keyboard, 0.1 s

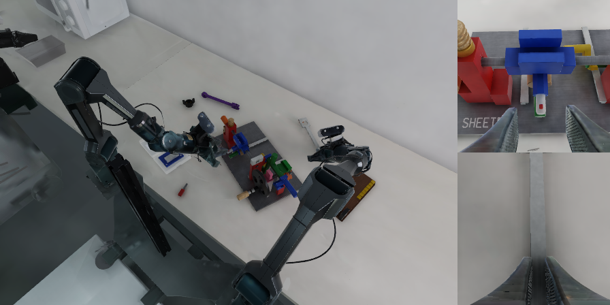R 330 877 639, -20 74 64, 95 0 30, 11. L -28 793 593, 70 61 37, 49 -2 -87, 39. Camera 907, 0 81 58, 100 0 0

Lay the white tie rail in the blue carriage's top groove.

R> a16 r12 w1 x11
